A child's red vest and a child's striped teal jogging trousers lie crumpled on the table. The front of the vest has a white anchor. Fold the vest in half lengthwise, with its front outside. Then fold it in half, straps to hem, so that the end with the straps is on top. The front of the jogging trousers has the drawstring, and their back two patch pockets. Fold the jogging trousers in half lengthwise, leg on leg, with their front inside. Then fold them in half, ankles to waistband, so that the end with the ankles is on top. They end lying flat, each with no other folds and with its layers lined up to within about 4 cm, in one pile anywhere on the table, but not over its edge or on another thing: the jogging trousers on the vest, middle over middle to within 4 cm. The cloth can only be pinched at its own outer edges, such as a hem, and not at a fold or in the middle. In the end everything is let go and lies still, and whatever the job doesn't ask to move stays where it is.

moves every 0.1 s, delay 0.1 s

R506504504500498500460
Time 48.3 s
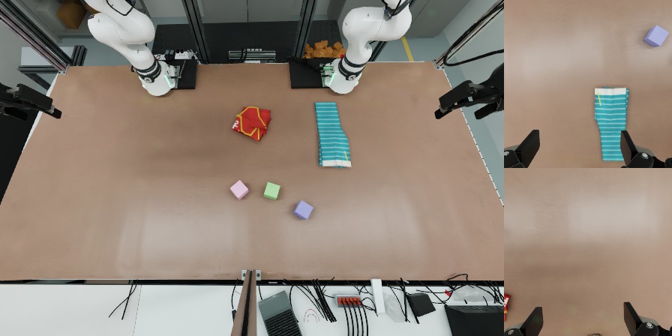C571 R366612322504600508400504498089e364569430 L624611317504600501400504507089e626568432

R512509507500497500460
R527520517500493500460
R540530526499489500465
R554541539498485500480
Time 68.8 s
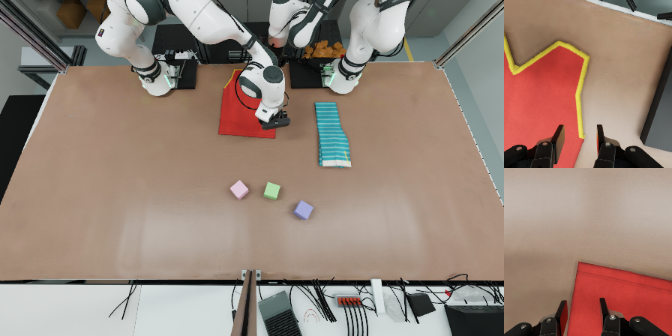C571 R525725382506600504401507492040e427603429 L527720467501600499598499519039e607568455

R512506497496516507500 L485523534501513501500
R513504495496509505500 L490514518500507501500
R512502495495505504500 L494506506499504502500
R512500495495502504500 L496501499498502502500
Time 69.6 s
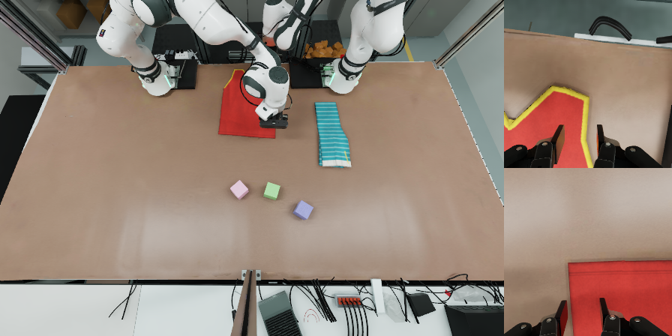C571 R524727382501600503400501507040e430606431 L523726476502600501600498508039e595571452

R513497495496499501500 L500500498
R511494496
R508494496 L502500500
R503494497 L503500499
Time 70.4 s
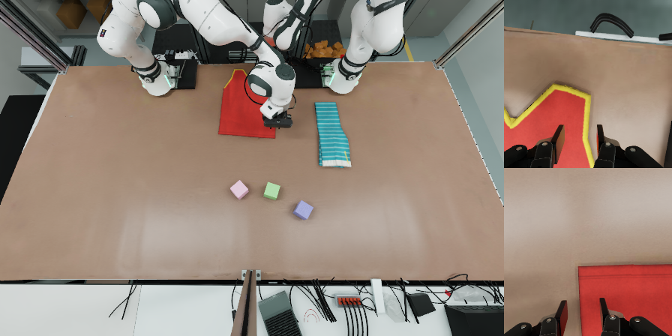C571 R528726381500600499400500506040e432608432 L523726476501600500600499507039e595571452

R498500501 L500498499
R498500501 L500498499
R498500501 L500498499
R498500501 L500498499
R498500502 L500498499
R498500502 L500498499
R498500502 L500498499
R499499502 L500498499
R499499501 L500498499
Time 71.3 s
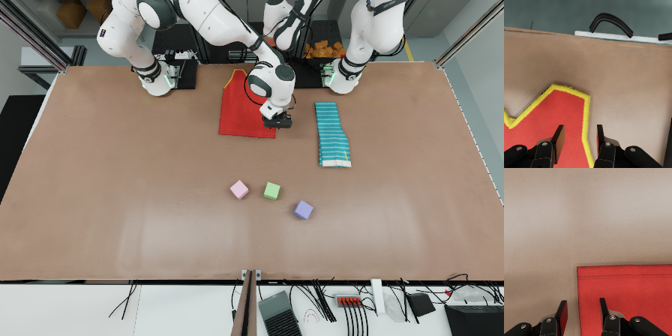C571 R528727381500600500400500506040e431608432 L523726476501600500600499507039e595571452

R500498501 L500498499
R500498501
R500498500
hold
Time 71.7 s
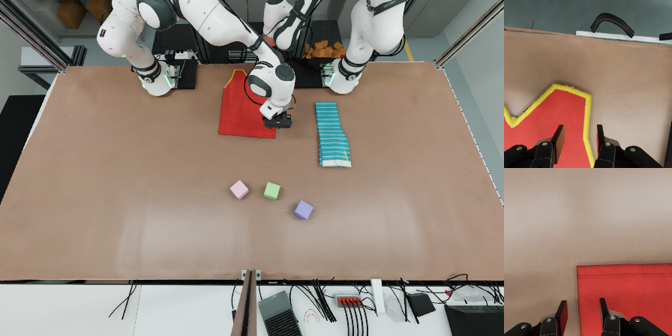C571 R528726381500600500400500506040e431608431 L523726475500600500600500507039e596571452

hold
hold
hold
hold
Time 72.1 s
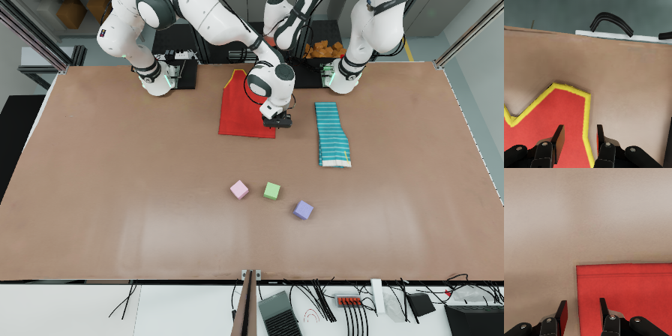C571 R527726381500600500400500506040e431608432 L523726475500600500600500507039e596571452

hold
R501503500 L501503500
R501506501 L501506500500501500500
R501512501 L502512499500503500500
R502517502 L502518499500504500500
R503521501 L501522500501504500500
R505524500499499499500 L500527502502504500500
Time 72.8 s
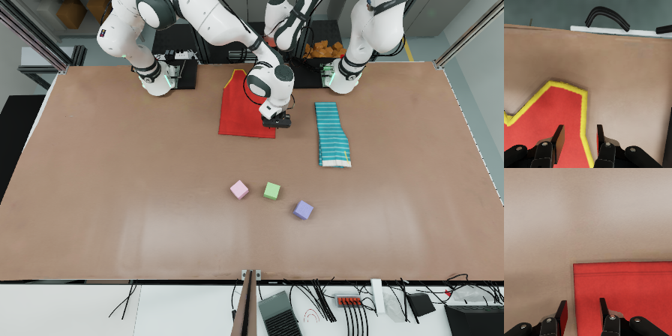C571 R526729383499600500400499506040e432609432 L525727473499600498600501504039e595572451

R506523499 L499528506502503500500
R506521498 L498528508503503499500
R506518497 L498527509503502499500
R506516496 L497525508503501498500
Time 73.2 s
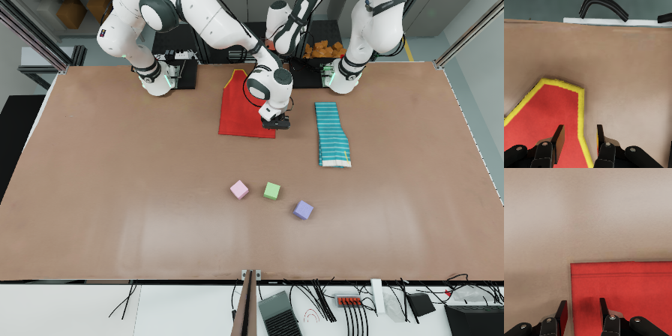C571 R526734383499600500400499505040e432610431 L526732473499600498600501502039e592573450

R506514496500499499495 L495522507502501499495
R506513496500499499495 L494520507502501499495
R507511496500500498460 L493518507502500499461
R508509495499500498464 L493516507502500499465
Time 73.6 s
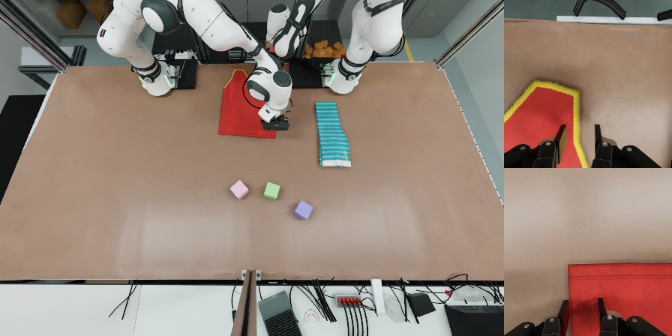C571 R526736383499600500400499505028e433611431 L526734473499600498600501502023e590574450

R508508496499500498465 L492515507502501499468
R507507497499500499479 L492514507502501499485
R506507497500500499489 L492514507
R506507497500500499489 L492514507
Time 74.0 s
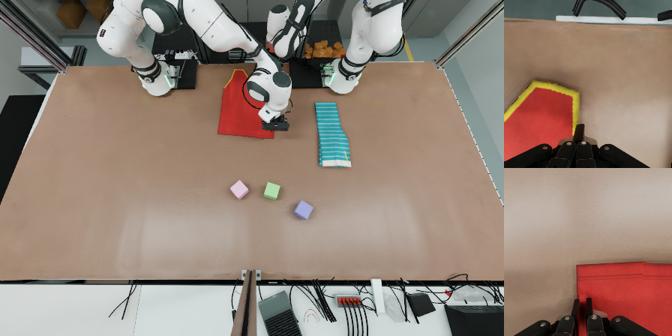C571 R526736383500600500400500505011e433612431 L526734473499600498600501501000e588575449

R506506497500500499489 L494514507
R506504497 L498513506
R506502498 L501511504
R505500498 L502506502
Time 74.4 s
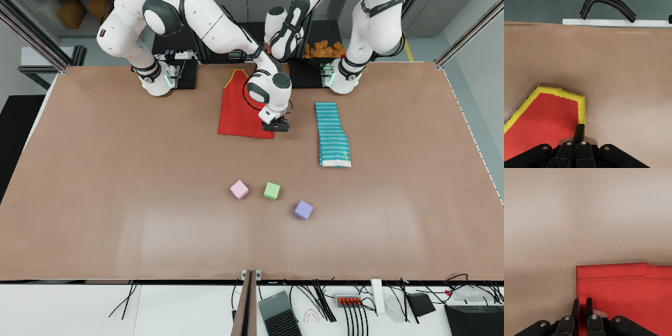C571 R528737382500600500400501505011e434613431 L524737475500600500600500501000e585576449

R502500500 L502501500
L502498500
R499500502 L503499500
R499500502 L503499500
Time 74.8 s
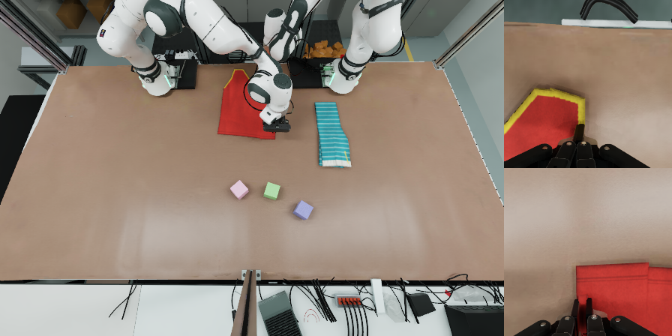C571 R528737382501600500400501505011e434614430 L524738475500600500600500501000e584577448

R499500502 L503499500
R499500502 L503499500
R499500502 L503499500
R499500502 L503499500
R499500502 L503499500
R499500502 L503499500
L503499500
L502499500
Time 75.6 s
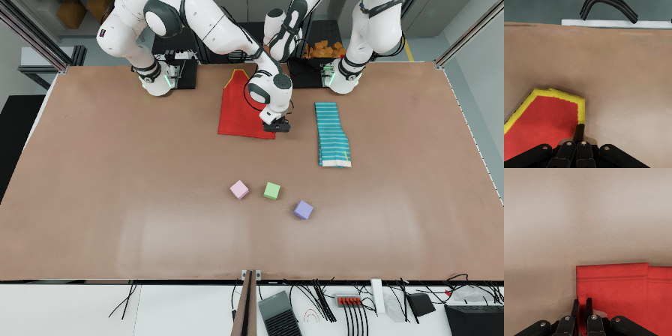C571 R528737382501600500400501505011e434614430 L524738475500600500600500501000e584577448

L502499499
L502499499
L502499499
L502497499499500500540
L502496499499500500540
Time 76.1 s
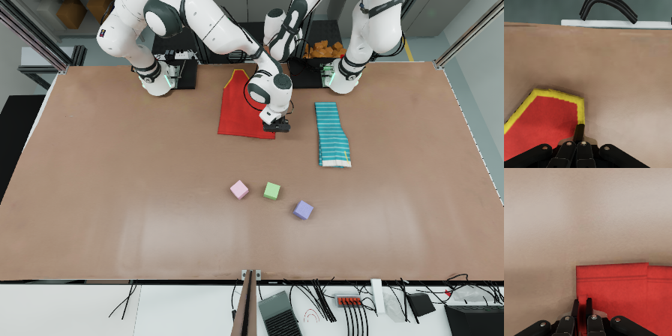C571 R528737382501600500400501505011e434614430 L524738475500600500600500501001e584577449

L502495499499500500538
L500494499500500500524
L495493499500500501510
L491493499
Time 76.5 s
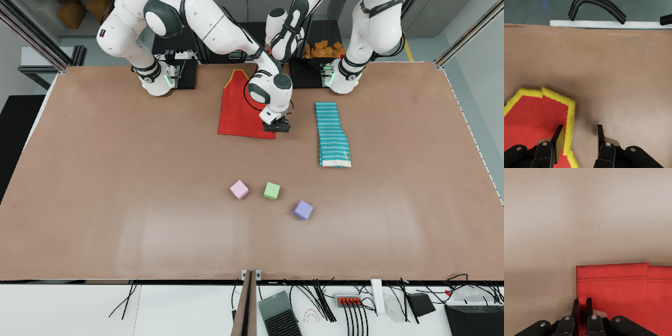C571 R528737382501600500400501505011e434614430 L527738475501600500600499500039e585577449

L491493499
L491492499
L491494499
L491496498
L493499497
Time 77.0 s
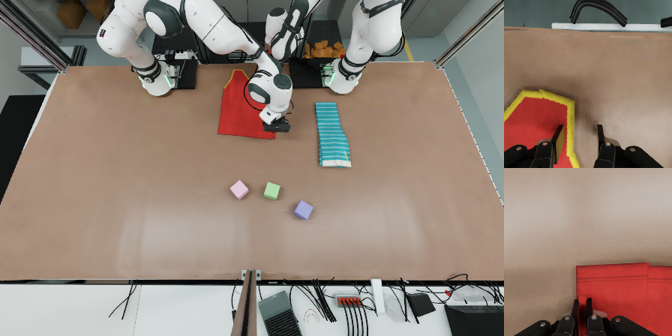C571 R528737382501600500400501505011e434614430 L526737476500600500600500500040e585577449

L495501496
L495503496500499500460
L495504496500499500460
L495504496500499500463
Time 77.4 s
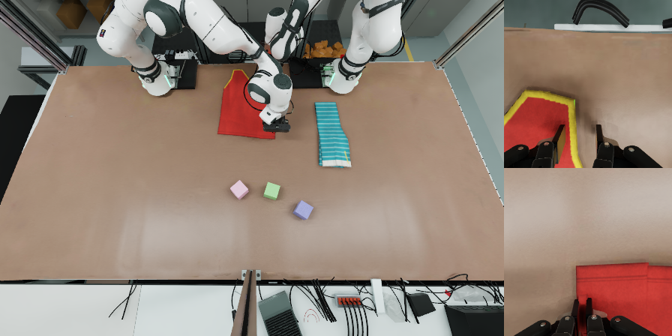C571 R528737382501600500400501505011e434614430 L525737476500600500600500500016e585577449

L496504496500499500480
L497504497500499500488
L497504497500499500488
L497504498500500500488
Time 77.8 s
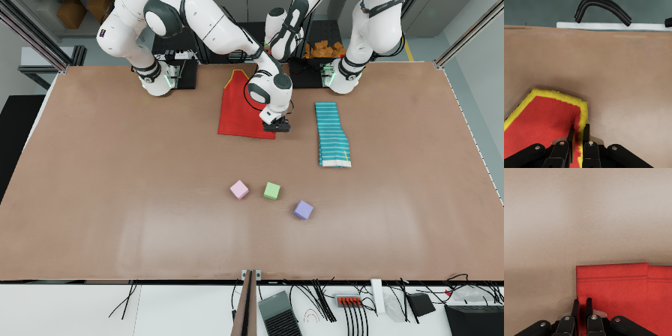C571 R528737382501600500400501505011e434614430 L525737475500600500600500501012e585577449

L497504499
L498504500
L498504501
L498503502
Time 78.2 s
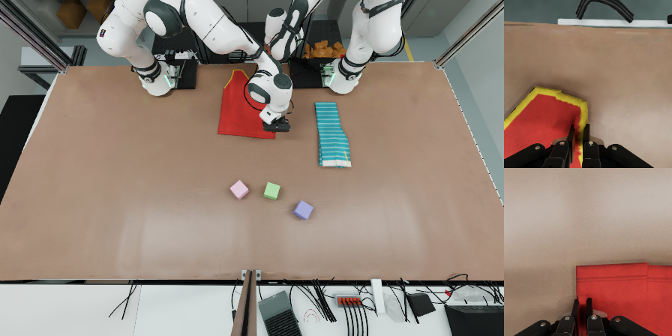C571 R528737382501600500400501505010e434614430 L525737475500600500600500501012e585577449

L498503502
R499491500 L498495502
R499482500 L499487502
R494459500 L496469502
R490437500 L495451501
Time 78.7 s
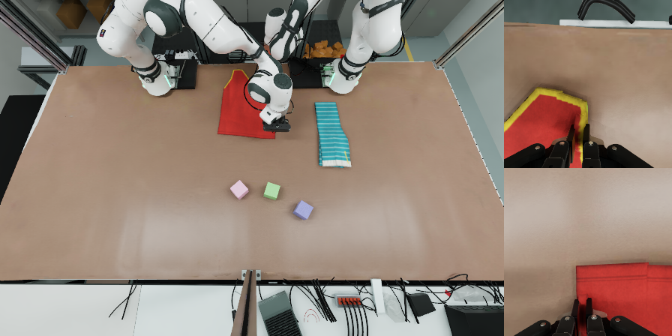C571 R528734382501600501400501505010e432610431 L523735477500600502600500502012e587575449

R477419501499501496490 L489436497499502497490
R462411502498501493490 L485426492496504496490
R442419506498501486490 L477428492495505492490
R446443507498500487490 L485447495496504493490
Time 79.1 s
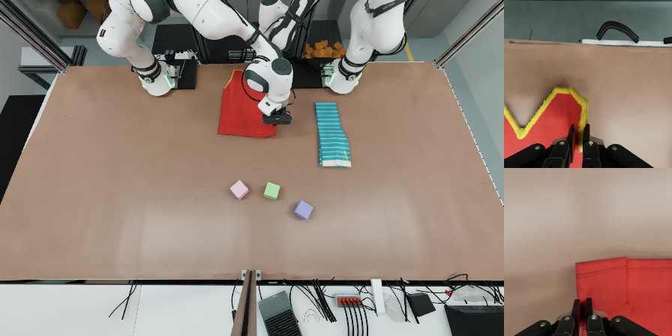C571 R524711381509600499401509506010e422596433 L515719476504600499600496500012e594572450

R436452511498500481490 L479455501499504489490
R428462512499501474490 L471466505501505484490
R439473510498501477490 L478476506502504485490
R436475510498500476490 L465480512504505482490
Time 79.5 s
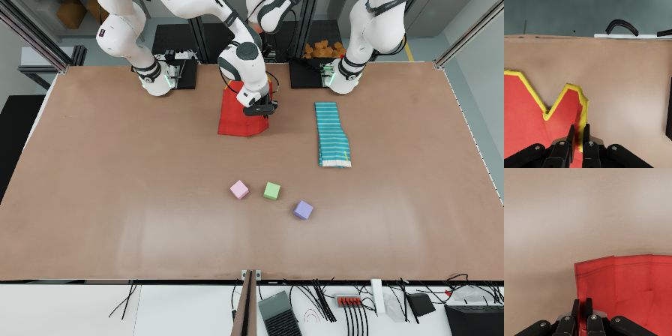C571 R511703382528596500404528506010e407581437 L508708475513599495599487499012e593572450

R444477509497501480490 L476492513504505486490
R452480508497500480490 L465497514504506482490
R454485504495500483490 L474501513503505486490
R459489502494501486490 L482500511503504490490
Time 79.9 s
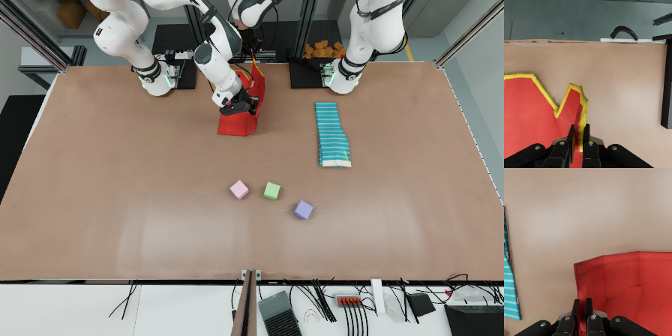C571 R499699385548587500413548508010e394573439 L499706476526596496596474496012e582579446

R457491501495501487490 L472499512503505487490
R458491501495501486490 L481495509502504489490
R464489500495501487490 L485491508502504492490
R458495501496500486490 L473500511503505489490
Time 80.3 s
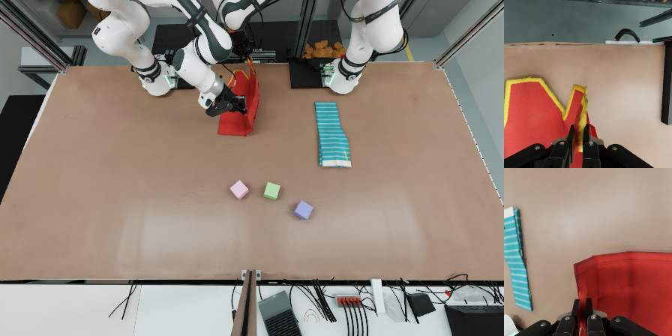C571 R489700386561579497421561507010e388571441 L493708477534594497594466495012e571588445

R461496503497500485490 L481499509502505491490
R446504504498500479490 L468505511503506488490
R453502502498500483490 L473505512503505490490
R445516501498501484490 L464518513504506489490
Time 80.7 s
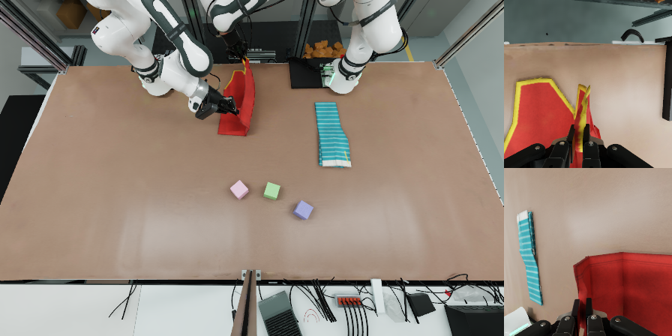C571 R476704387575566496434575506010e384569440 L485712478543590495590457494012e560602447

R441527504498501486490 L457530514505507490490
R442542507498501489490 L457540514506507491490
R444555507499501493490 L459547515506506493490
R457552505500501497490 L470539513506505495490
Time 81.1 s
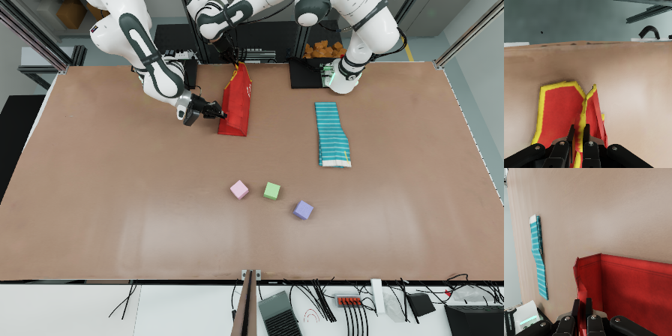C571 R460715388582557493443582505010e384571434 L474726480548587493587451491012e550621453

R471545504 L478527511506504497490
R485528503 L486507509506503498490
R493514502 L491491506506503499490
R498503500 L493489505506503500490
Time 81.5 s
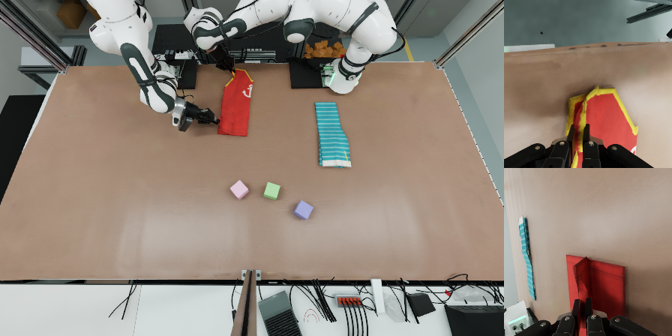C571 R455725389582557494443582506010e387574427 L471733481550586493586450491012e546635457

R498498499 L497489505506504500490
R498497499 L499490506505504499490
R497498501 L500490506505504499490
R497498501 L500491507505503499490
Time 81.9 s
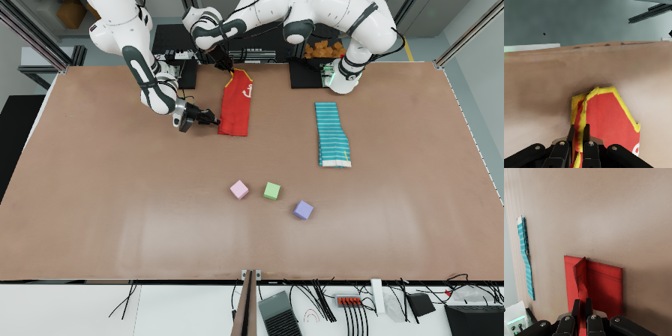C571 R456725388582557494443582506010e388575426 L469732481549587494586450488012e546636458

R497498501 L501492507504502499490
R497498501 L501494506503500499490
R498498502 L502496504
R498498503 L501498502
